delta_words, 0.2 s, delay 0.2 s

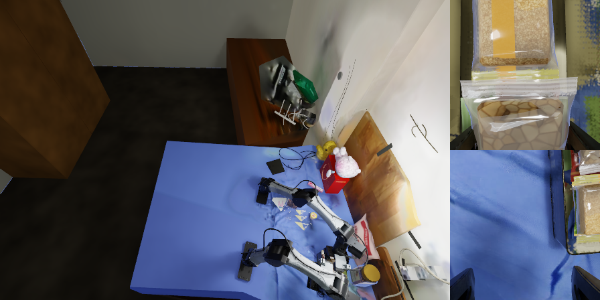R 436 1210 170, 8 96 28, 96 1 -29, 72. L 574 1311 266, -12 89 -45, -98 -3 20, 62. Camera 1382, 0 78 62, 100 0 0

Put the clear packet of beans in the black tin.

R right 0 open 1 L right 3 up 2 near 3 tipnear 2 cw 1 close 2
